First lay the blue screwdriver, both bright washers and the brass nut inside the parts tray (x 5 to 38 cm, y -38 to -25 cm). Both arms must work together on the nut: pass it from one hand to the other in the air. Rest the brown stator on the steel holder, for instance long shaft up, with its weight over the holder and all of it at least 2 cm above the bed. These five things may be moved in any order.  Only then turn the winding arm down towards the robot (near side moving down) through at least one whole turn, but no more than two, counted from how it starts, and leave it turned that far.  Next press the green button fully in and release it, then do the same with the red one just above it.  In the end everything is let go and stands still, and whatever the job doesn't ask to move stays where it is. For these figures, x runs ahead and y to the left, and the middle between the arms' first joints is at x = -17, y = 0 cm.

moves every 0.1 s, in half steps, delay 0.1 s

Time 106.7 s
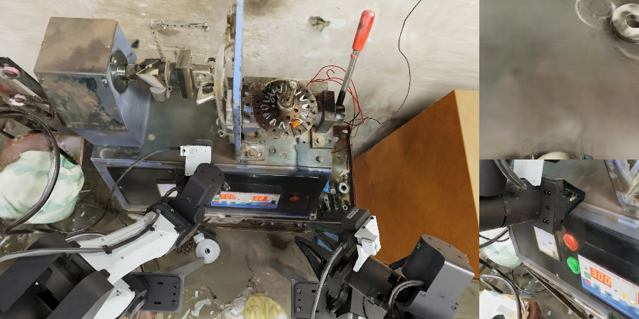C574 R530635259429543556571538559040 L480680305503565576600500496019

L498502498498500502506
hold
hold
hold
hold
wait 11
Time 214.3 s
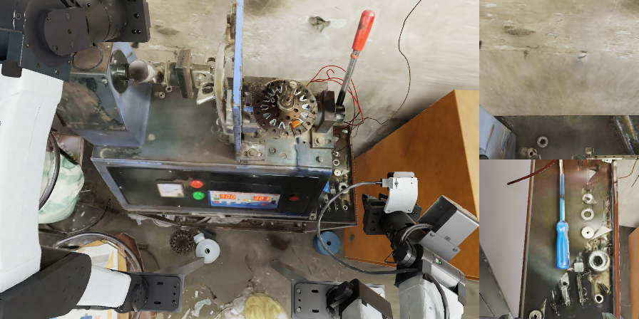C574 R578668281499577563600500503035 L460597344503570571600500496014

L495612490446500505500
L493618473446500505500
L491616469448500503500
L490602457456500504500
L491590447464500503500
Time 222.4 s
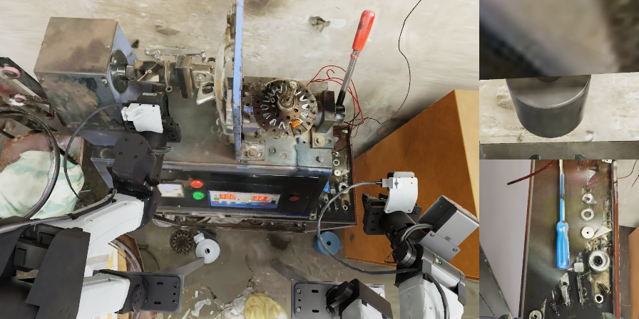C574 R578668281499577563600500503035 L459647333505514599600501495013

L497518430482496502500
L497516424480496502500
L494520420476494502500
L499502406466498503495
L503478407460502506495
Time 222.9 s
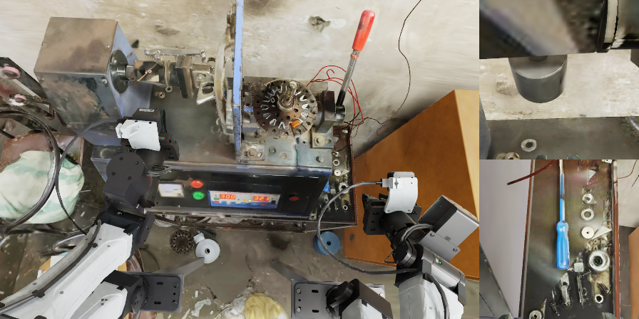C574 R578668281499577563600500503035 L460642320507519598600501493007

L507452431451506509500
L514438452443510512500
L519436464435514514500
L523444464431518515500
L526450475431516515500
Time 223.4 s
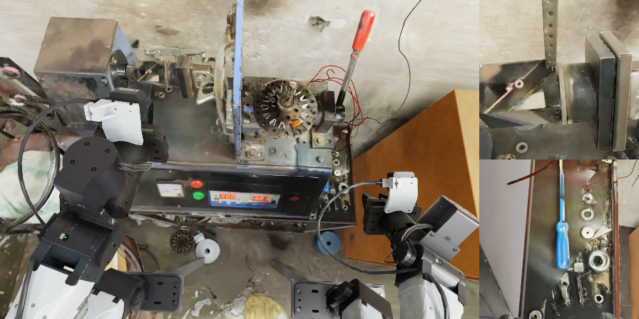C574 R578668281499577563600500503035 L464615313512533594599501487000

L525450486433514514500
L522450504437508514500
L519448514443506512500
L512470523453502511500
L505494528459500510500
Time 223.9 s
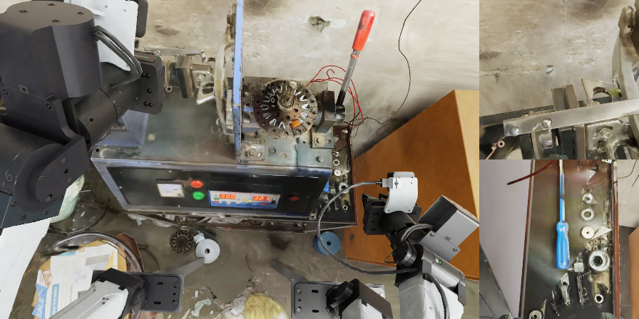C574 R578668281499577563600500503035 L471590322516559579598501479000

L499520532465500509500
L494526547471498507500
L495530555476500506500
L498526562480500506500
L499538550480502506500
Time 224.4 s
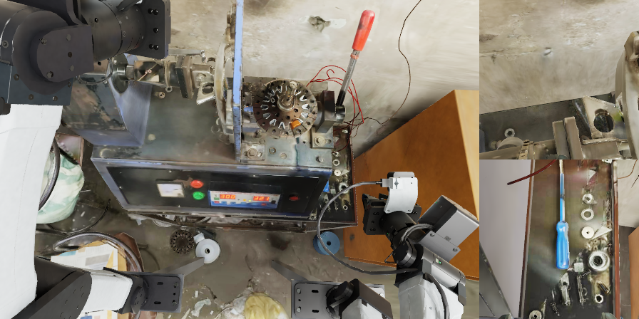C574 R578668281499577563600500503035 L472590335514569571598500480000

L500552538481502508500
L498570516477502508500
L497574506479502508500
L496574504480502506500
L496578504480502506500
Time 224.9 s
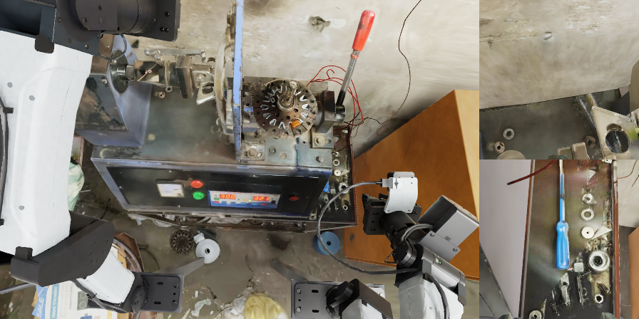C574 R578668281499577563600500503035 L472600343513577563598500479000

L497562486486502505500
L497546466492500505500
L496528440
L494504416498500502500
L491498410502500502500
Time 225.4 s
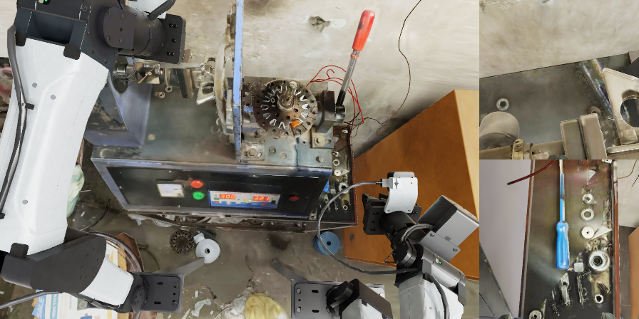C574 R578668281499577563600500503035 L471612337512582556598500479000

L495502408506500501500
L495522410510500501500
L496536414516498500500
L495546428522496498500
L494552442526496498500
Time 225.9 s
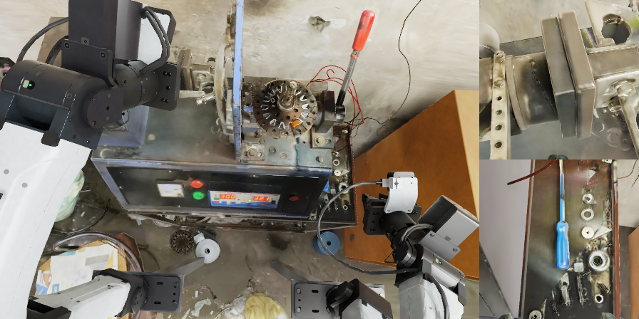C574 R578668281499577563600500503035 L471615322514578561597500477000

L496556456528496495500
L497562464528496495500
L497568472526496496500
L498572476526496496500
L498576480522496496500
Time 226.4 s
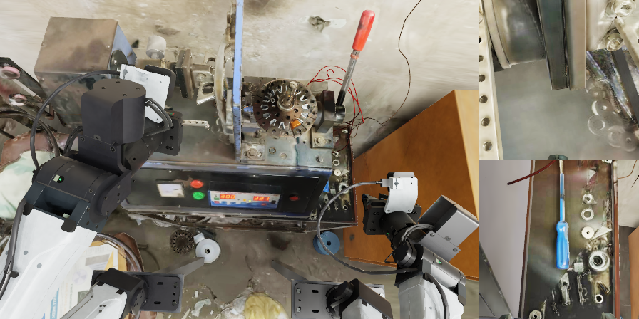C574 R578668281499577563600500503035 L470628313517565574597500477000

L498578480518496498500
L496566460508492499500
L494554438500488502500
L490550417490484503500
L481550409486480505500
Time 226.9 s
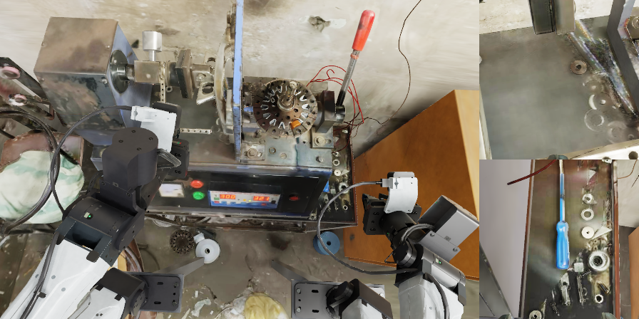C574 R578668281499577563600500503035 L472638307518559579597500478000

L474558418484474506500
L468572423483470508500
L465588429483468510500
L463592433483468510500
L462590441487466507500
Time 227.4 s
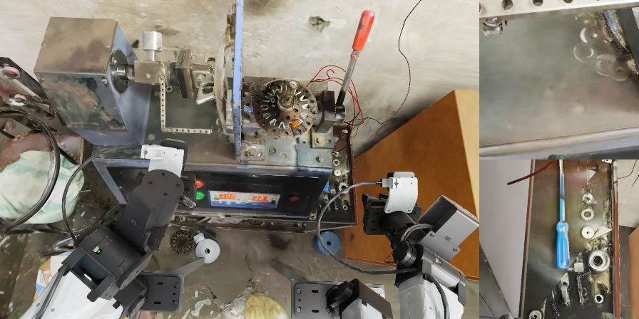C574 R578668281499577563600500503035 L473650291510567574599500486000

L463586447491466507500
L463586453495466507500
L464588457497468506500
L467588465501468506500
L471584473504468504500
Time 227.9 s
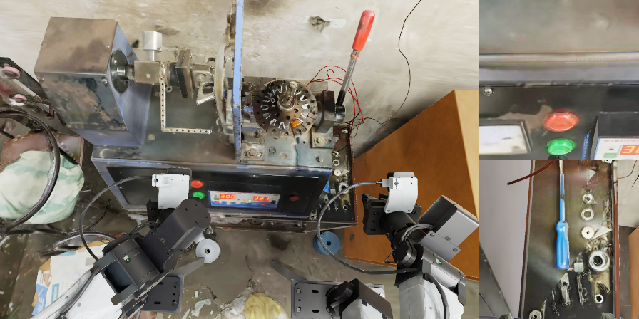C574 R578668281499577563600500503035 L471665282500573569600502497000

L478578482508470501500
L481574488512470499500
L485570493516472496500
L489570495518472494500
L493568495517474492500
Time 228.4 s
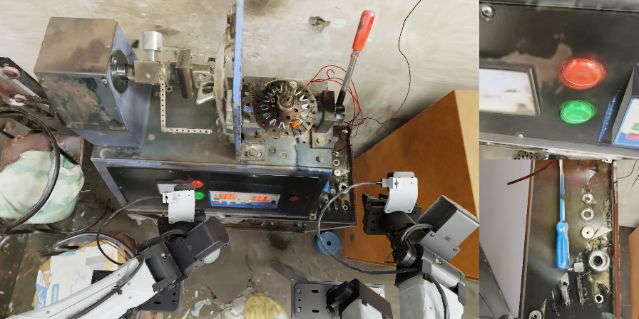C574 R578668281499577563600500503035 L469683277489575565599507509000

L496568496517474490500
L496568498519474490500
L496568500519476490500
L494538505519482492500
L497530512521484490500
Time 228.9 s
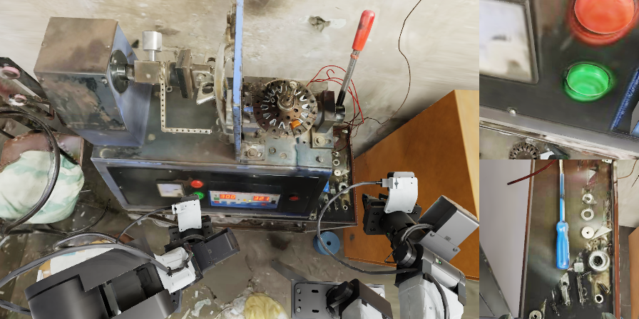C574 R578668281499577563600500503035 L469703273481575563597507521000

L500524518521486492500
L493534515518490498500
L487518509514492503500
L487510513516494502500
L485506515516496504500
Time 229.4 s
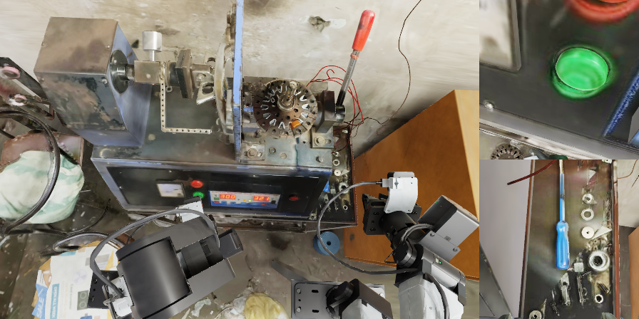C574 R578668281499577563600500503035 L472710276482573566596500527000

L477510512513496509500
L471508509511496511500
L473502509511496511500
L471502509511496511500
L469502507509498513500
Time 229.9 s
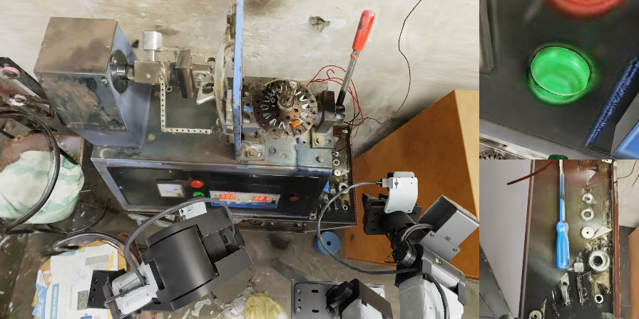C574 R578668281499577563600500503035 L474714277483572567596496528000

L467502507509498515500
L466498503507498515500
L468492501507498515500
L466488499507498515500
L464488497508498517500
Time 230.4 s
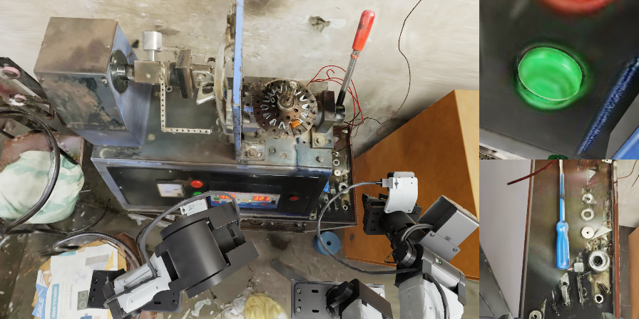C574 R578668281499577563600500503035 L475716279484571568596494528000

L464488497506498518500
L461490496506498518500
L461490496506500518500
L461490496506500518500
L459490494506498518500
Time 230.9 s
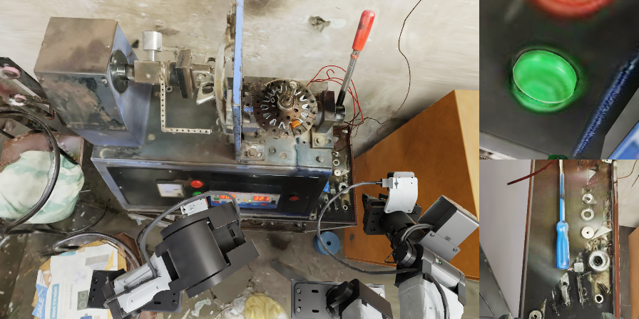C574 R578668281499577563600500503035 L475716279485571569596494528000

L457490494504498520500
L457490494504498520500
L457490494504498520500
L457490492504498520500
L457490492504498520500
L457490492504498520500
L457490492504498520500
L457490492504498520500
L461492494504498518500
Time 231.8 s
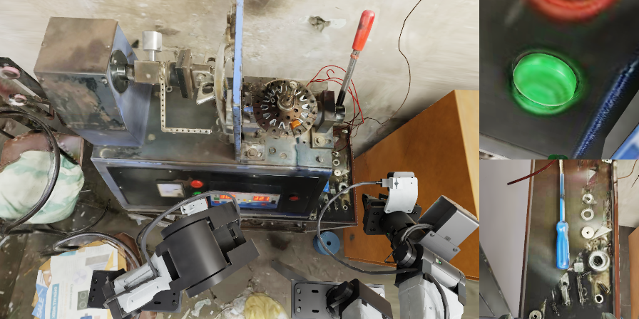C574 R578668281499577563600500503035 L474716279483570570596495528000

L471494495503500514500
L486496497501500508500
L492498499
L492498497
L494498499
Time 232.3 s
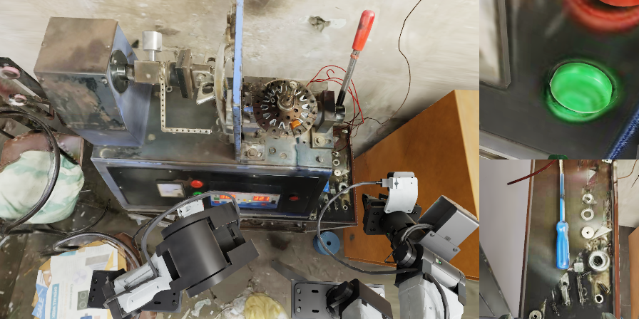C574 R578668281499577563600500503035 L471715279479568570596500529000

L496498498
L496498498
L497500510502496500500
L502500520504490496500
L505502530505488493500
L509502533505486493500
L505506534505486493500
L503508532506486495500
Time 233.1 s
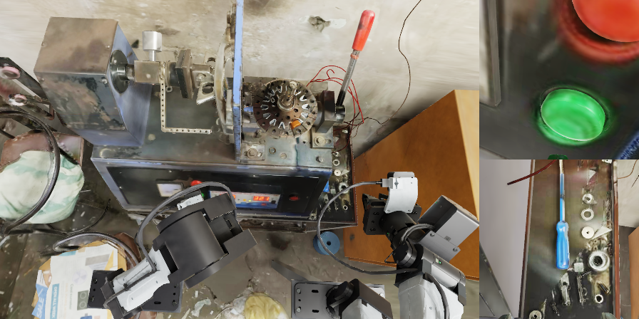C574 R578668281499577563600500503035 L472715284477567570593495536000

L498508522504490498500
L502502518504494498500
L504496516506496497500
L508492517508496495500
L508490519510496495500
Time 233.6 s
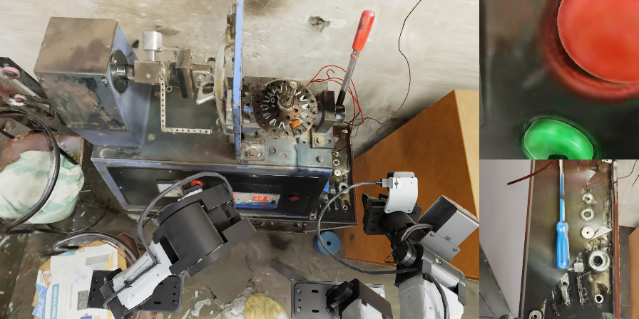C574 R578668281499577563600500503035 L472716286474567570592494539000

L510486523514494495500
L513484527515494493500
L513484527515494493500
L512486525513494493500
L512486523513496493500
L512486523513496493500
L512486521511496493500
L512486521511496493500
L512488521511496493500
L512488521511496493500
L512486521511496493500
L512486521511496493500
L512488521511496493500
L512488521511496493500
L512488521511496493500
L512486521511496493500
L512486521511496493500
L512488521511496493500
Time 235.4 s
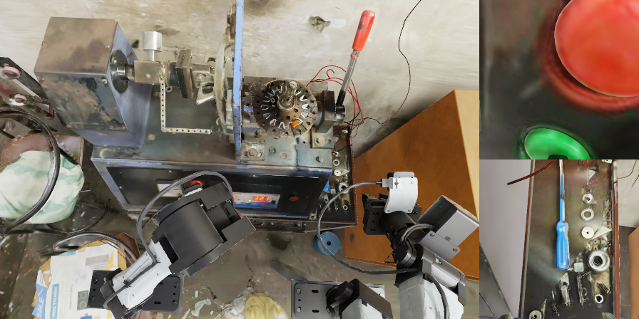C574 R578668281499577563600500503035 L472716287473566570591494540000

L512488519511496493500
L512488517511498493500
L512490517509498493500
L512488517509498493500
L508486495508498495500
L503482472504498498500
L500462458500504502500
L495444452494510505500
L492414475491516509500
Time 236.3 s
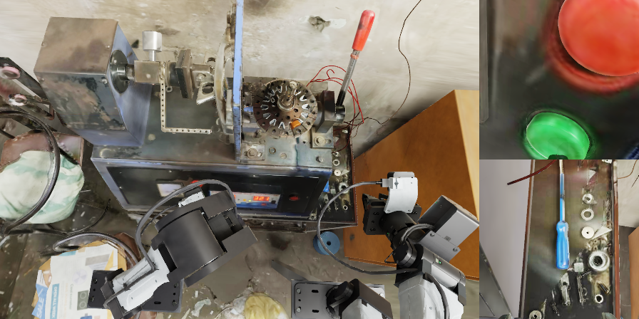C574 R578668281499577563600500503035 L473713284475565572592493539000

L485400493485522515500
L488434503485520515500
L488478503483516516500
L487520493480514518500
L491528495481510514500
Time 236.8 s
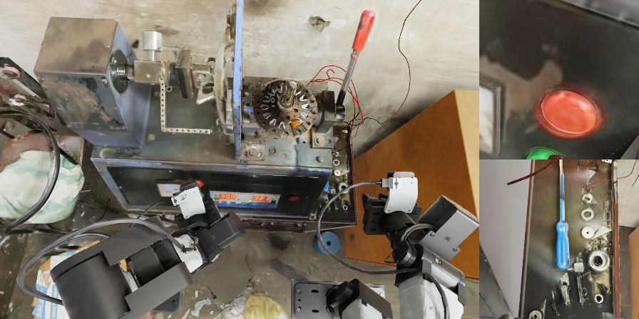C574 R578668281499577563600500503035 L472697286478564574595495532000

L500520496486508505500
L508514495490506501500
L512510497492506497500
L514510497494506497500
L514510495493506495500
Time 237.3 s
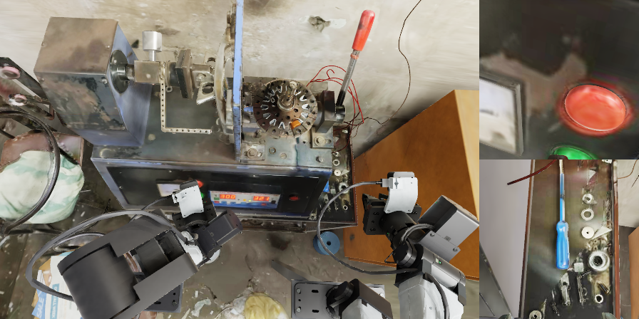C574 R578668281499577563600500503035 L470699286475565572595502530000

L512508495493504495500
L512508495493504495500
L512508495493504495500
L512508495493504495500
L512508495493504495500
L512508495493504495500
L512508495493504495500
L510506497496504496500
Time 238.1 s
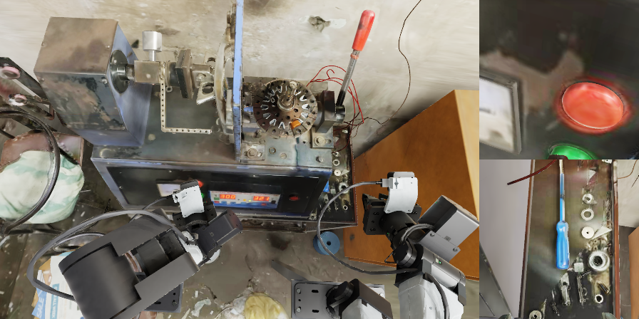C574 R578668281499577563600500503035 L470699285476566571595502530000

L508504497
L506502499
L504502500
hold
L507504509500498498500
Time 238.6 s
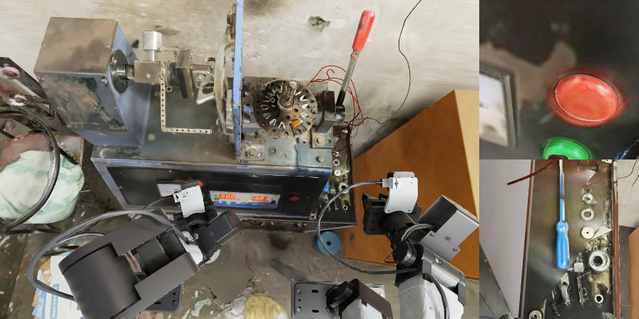C574 R578668281499577563600500503035 L471700285478567570596501529000

L508506517500494498500
L511508527500492498500
L511508529500492498500
L507512529500490500500
L502514526500490500500
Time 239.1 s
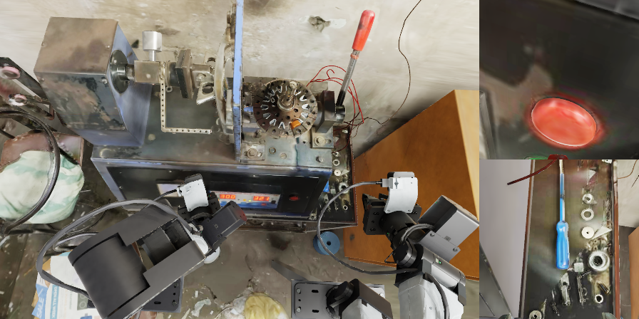C574 R578668281499577563600500503035 L473701290476567570594499533000

L498512518498492500500
L500500516502494500500
L504492520506494497500
L508486525512494495500
L513480533515494493500
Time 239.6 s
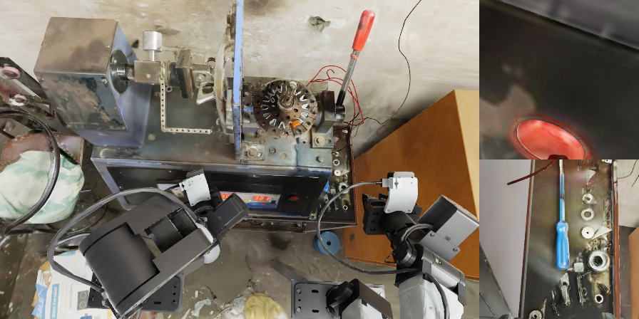C574 R578668281499577563600500503035 L473702292474568569593499536000

L513482529515494493500
L513482529513494493500
L513482529513494493500
L513482529513494493500
L513482529513494493500
L513482529513494493500
L513482529513494493500
L513482529513494493500
L508480501510496495500
L503478474506498497500
L496462454502506500500
L484450441498514502500
L472428455496524504500
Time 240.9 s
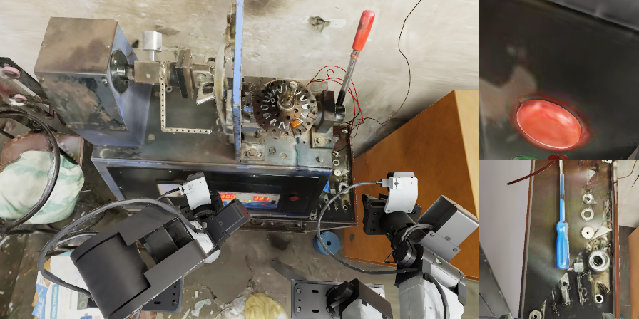C574 R578668281499577563600500503035 L474698288478568570595498532000

L465418469493534507500
L466402477489542509536
L466392479487544511536
L463390473481540516540
L459398466476536522540
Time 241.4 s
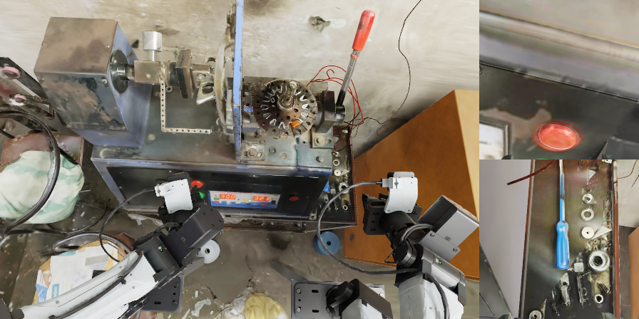C574 R578668281499577563600500503035 L469673286496565576598490514044

L469444467474528525540
L479486468476520522534
L487520469480514518519
L492520479485508511508
L499506490494504505500
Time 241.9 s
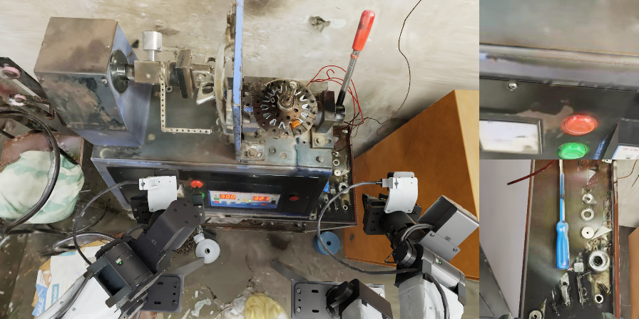C574 R578668281499577563600500503035 L466666282497572570600499504097

L502500496
L504496500
L502496500
L502496500
L502494500
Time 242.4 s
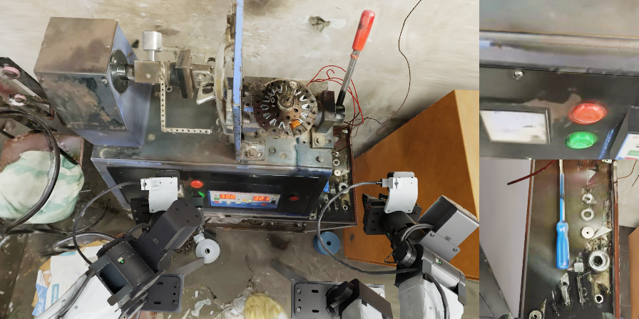C574 R578668281499577563600500503035 L465667282496573568600502504097

L504494500
L504494500
L504494502
L502494502
L504494502
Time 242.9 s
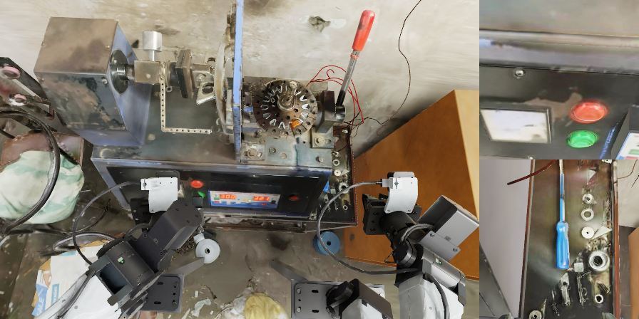C574 R578668281499577563600500503035 L465667282496573568600502504097

L506494501
L506494501
L504494502
L504494502
L504494502
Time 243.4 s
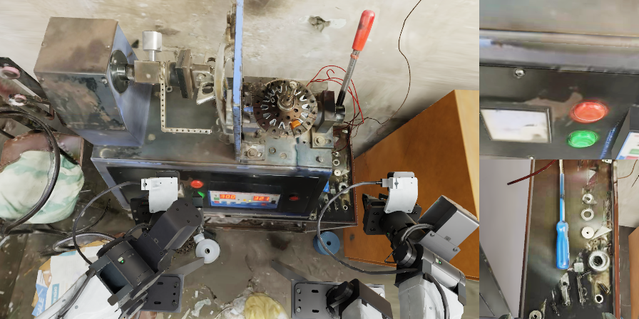C574 R578668281499577563600500503035 L465667282496573568600502504097

L504492502
L504492502
L504494502
L506494501
L506494501
L506494501
L504492502
L504494502
L504494502
L504492502
L504494502
L504494502
L504492502
L502494502
L502494502
done
